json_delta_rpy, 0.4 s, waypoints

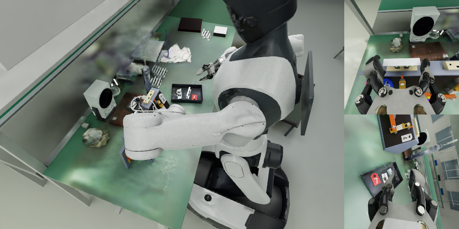R 273 -282 201, 60 73 -34, 62 -15 77, 36. L 465 197 249, 91 6 -41, 7 -100 0, 100. Camera 48 628 995, 26 -56 -79, -91 -41 0

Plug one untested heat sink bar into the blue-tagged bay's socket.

{"right": {"position": {"x": 0.0, "y": 0.1, "z": 0.0}}, "left": {"position": {"x": -1.3, "y": 0.5, "z": -5.0}, "rotation": {"roll": 0.2, "pitch": 0.1, "yaw": 0.0}, "grip": 0.49}}
